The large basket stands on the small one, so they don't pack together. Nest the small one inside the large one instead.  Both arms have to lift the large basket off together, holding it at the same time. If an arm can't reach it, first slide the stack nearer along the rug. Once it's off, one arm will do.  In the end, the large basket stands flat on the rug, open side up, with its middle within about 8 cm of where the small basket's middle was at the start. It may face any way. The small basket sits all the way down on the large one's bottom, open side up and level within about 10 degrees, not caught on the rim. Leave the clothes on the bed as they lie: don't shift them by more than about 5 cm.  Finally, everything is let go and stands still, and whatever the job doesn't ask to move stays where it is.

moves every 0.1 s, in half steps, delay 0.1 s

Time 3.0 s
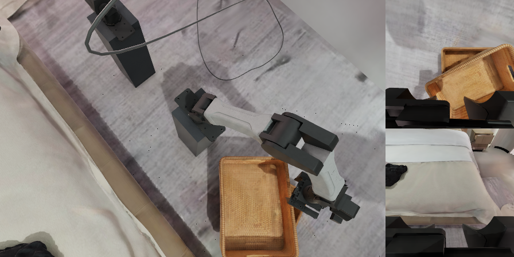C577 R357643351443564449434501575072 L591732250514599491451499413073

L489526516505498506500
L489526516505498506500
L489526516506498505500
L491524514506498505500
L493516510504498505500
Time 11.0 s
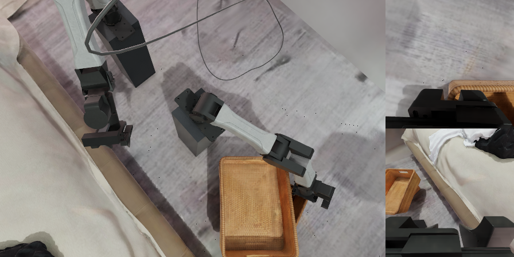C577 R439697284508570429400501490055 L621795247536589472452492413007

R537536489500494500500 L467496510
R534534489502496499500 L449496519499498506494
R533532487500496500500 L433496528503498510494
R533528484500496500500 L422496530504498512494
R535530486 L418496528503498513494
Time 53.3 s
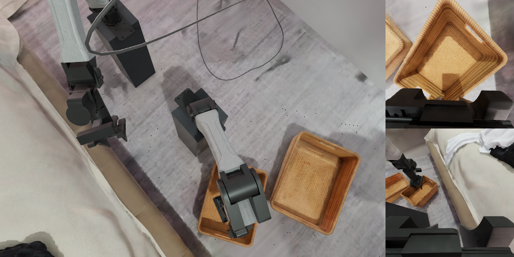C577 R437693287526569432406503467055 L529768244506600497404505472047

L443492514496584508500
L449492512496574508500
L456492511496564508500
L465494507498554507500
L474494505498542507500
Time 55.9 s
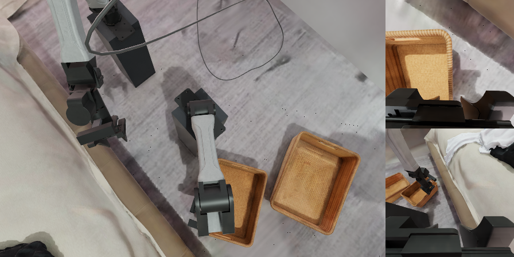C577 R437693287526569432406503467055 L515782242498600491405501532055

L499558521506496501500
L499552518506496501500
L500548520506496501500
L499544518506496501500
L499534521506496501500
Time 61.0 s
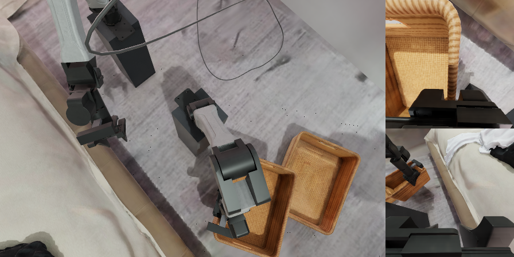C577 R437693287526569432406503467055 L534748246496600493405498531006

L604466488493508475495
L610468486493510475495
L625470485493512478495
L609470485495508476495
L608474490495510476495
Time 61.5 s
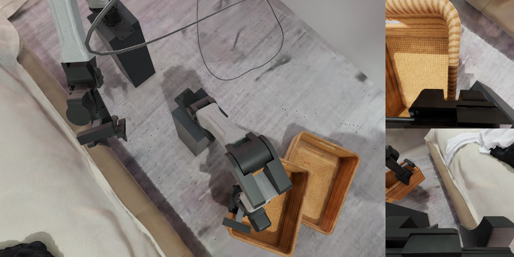C577 R437693287526569432406503467055 L548747248496600491405499531006

L610476496497510477495
L622478498499512478495
L607474491499508478495
L611470490497510477495
L618470490496510478495
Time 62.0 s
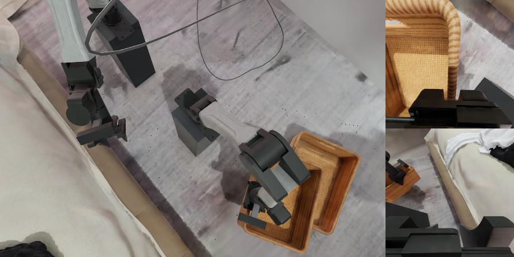C577 R437693287526569432406503467055 L560749251496600491406499533006

L628474493496512478495
L612472492496508475495
L612470495497508477495
L616470497499510478495
L629472494497512477495
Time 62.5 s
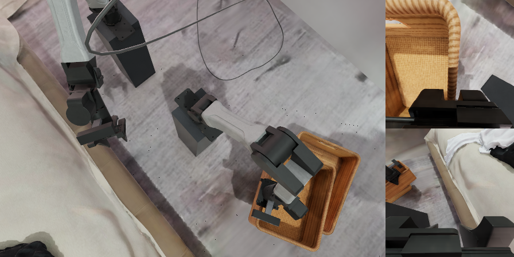C577 R437693287526569432406503467055 L572751253494599491407498536006

L614468494496510475495
L618466496497508477495
L622466498499510478495
L633470496497510477495
L615464495497508477495
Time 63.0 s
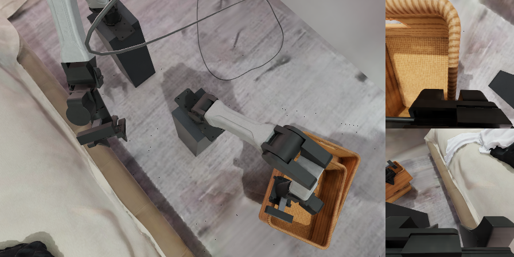C577 R437693287526569432406503467055 L586754256494599490408498538006

L618462496497508477495
L623462496499510478495
L630466496497510477495
L618460496496508475495
L610454496497508477495
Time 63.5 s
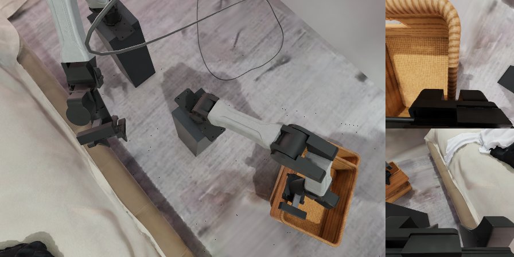C577 R437693287526569432406503467055 L598757258494599490408498540006

L601452493499508478495
L600456492497508477495
L595454493497506477495
L588452493497506477495
L584450491497506477495
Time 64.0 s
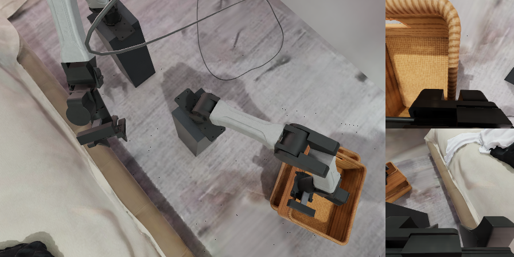C577 R437693287526569432406503467055 L607758260494599490409499541006

L581448491499506478495
L580446489499504478495
L581446491497504477495
L582446492497504477495
L575444493497504477495
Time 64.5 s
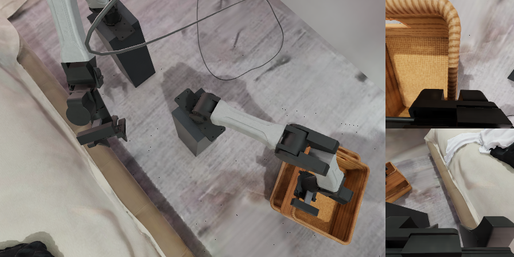C577 R437693287526569432406503467055 L610759260494599490409499542006

L571444491497502477495
L564444489497502480495
L563444487497502480495
L563444487497502477495
L563444487497502477495
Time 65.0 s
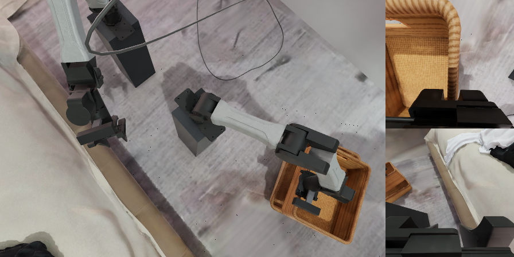C577 R437693287526569432406503467055 L611759260494599490410499543006

L559446488497502480495
L551448491498502481495
L540454492499502486495
L526462495500500490495
L521464491497500492495
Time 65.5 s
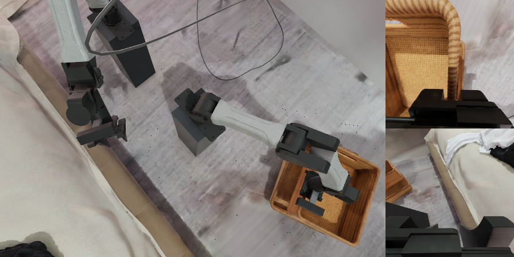C577 R437693287526569432406503467055 L616757260500599490410504544006

L517470489496500495495
L511478491
L505490496
L497502500
L491508502
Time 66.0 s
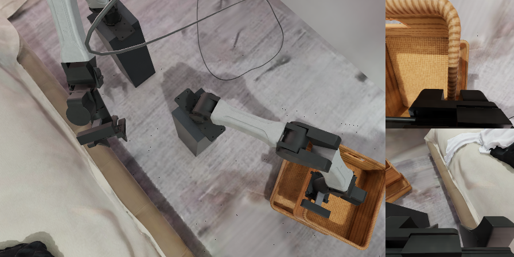C577 R437693287526569432406503467055 L620752259503599489410508544006

L491510502
L494510502
L496508501
L496508501
L494508499
L494508499
L496508501
L482510519
L468514537
L453514556504498505495
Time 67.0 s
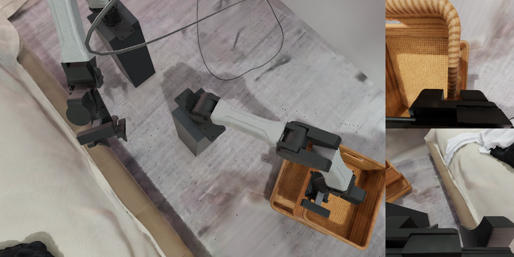C577 R437693287526569432406503467055 L619753260504599487411510544006

L447506566506498508495
L455502560506498508495
L465498552505500506495
L482496529506502511495
L497500512509504516495
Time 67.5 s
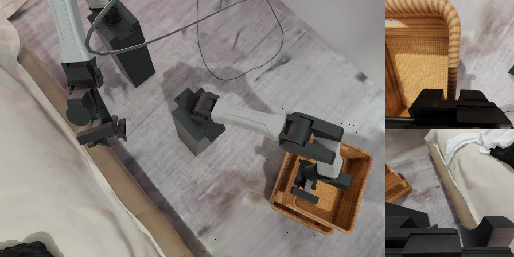C577 R437693287526569432406503467055 L610756271497600491409501542006

L508504497511504517495
L520524490509504516495
L506552495508504514495
L484574505509502516495
L472584509508502514495
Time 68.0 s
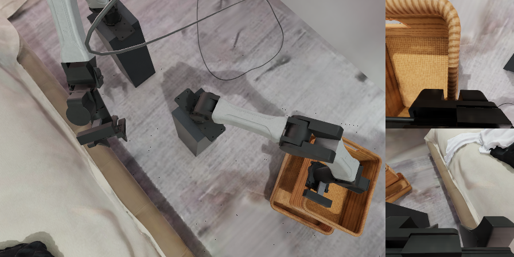C577 R437693287526569432406503467055 L618752269492599493410496543006

L472580509509500511495
L475572507504500505495
L479564506502500499495
L473568508499500496495
L453576518501500502495
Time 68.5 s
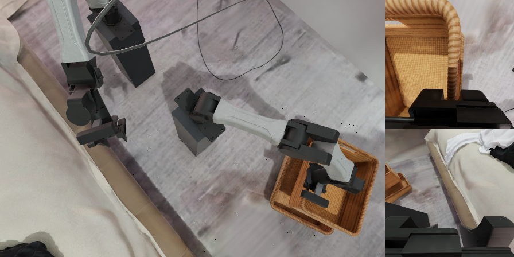C577 R437693287526569432406503467055 L620760268497600491409501542006

L444578523502502503495
L449576519501502502495
L457578516501502502495
L459584516502502503495
L458598517504502505495
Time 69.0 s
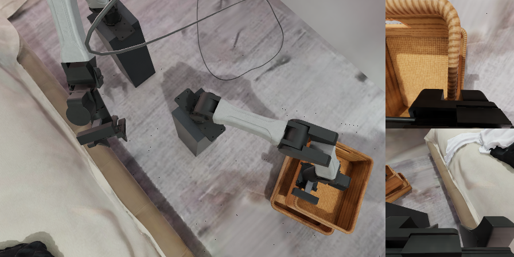C577 R437693287526569432406503467055 L619768268504599487410509542006

L446614521506502511495
L444602523507502512495
L453590518507502512495
L470574510505500506495
L484564505
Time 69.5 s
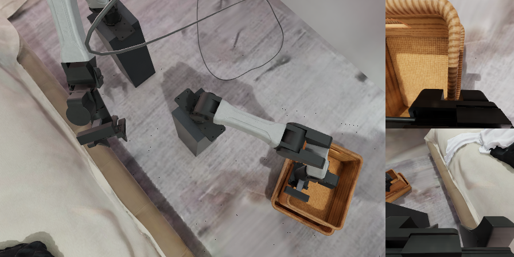C577 R437693287526569432406503467055 L615781270502599489410506542006

L482552506
L476554508504502505495
L469556512505502506495
L465562514506500508495
L463562514504500509495
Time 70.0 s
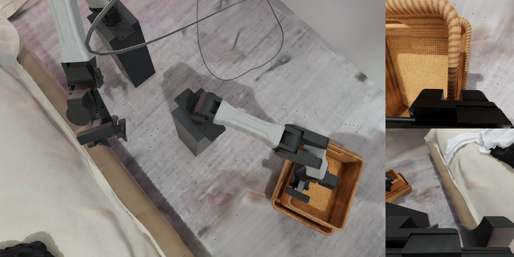C577 R437693287526569432406503467055 L618784269504599487410509542006

L463562514504500509495
L463560514504500509495
L463554514504500509495
L461548515504500509495
L461544515504500509495
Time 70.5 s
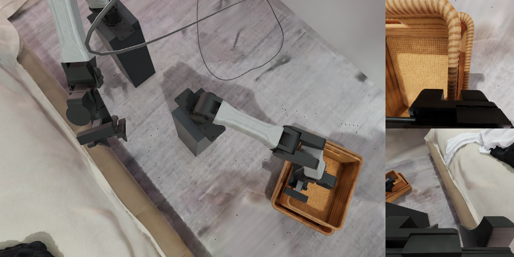C577 R437693287526569432406503467055 L618787269504599487410509542006

L461544515504500509495
L461544515504500509495
L461542515504500509495
L463538514504500509495
L472528509505500506495
L487512503
